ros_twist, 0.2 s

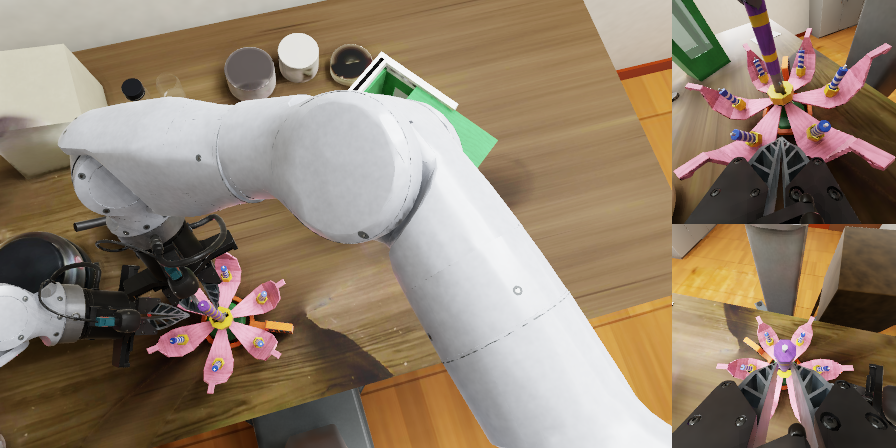R 274 77 140, -55 -12 -83, -21 98 0, 12. L 292 137 29, -12 -74 -66, -93 32 -19, 0. Camera 142 -34 870, 26 -11 -96, -27 -96 4

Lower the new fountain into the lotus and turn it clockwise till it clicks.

right_twist: {linear: {x: -0.003, y: 0.000, z: -0.016}, angular: {x: 0.00, y: 0.00, z: 0.00}}
right_gripper: {position: 0.000}
left_twist: {linear: {x: 0.000, y: 0.000, z: 0.000}, angular: {x: 0.00, y: 0.00, z: 0.00}}
left_gripper: {position: 0.000}
